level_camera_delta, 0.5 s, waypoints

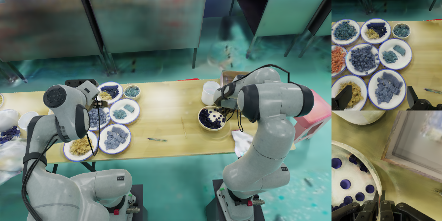R 357 1122 693, -4 100 0, 97 4 25, 5. L -356 762 530, -4 87 50, 100 2 4, 87. Camera 1171, -2 84 55, 100 3 0

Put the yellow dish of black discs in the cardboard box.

R504490503499500498495
